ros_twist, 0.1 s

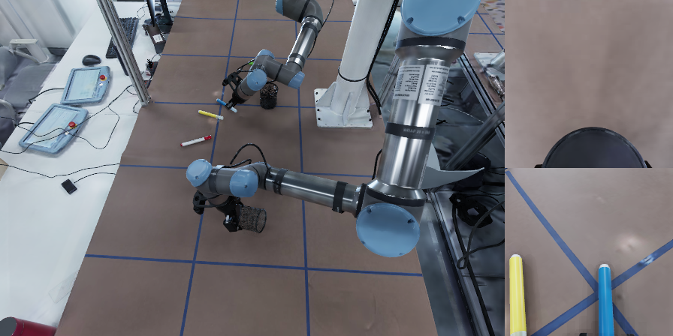R 550 22 24, 46 -33 -82, -59 -81 0, 38. L 449 650 84, -34 1 -94, 0 -100 -1, 85. Camera 369 1098 1067, 4 -56 -83, -100 -5 -1

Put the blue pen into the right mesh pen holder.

right_twist: {linear: {x: -0.001, y: 0.002, z: 0.004}, angular: {x: 0.00, y: 0.00, z: 0.00}}
right_gripper: {position: 0.007}
left_twist: {linear: {x: 0.025, y: -0.003, z: 0.023}, angular: {x: 0.02, y: -0.94, z: 0.00}}
left_gripper: {position: 0.067}
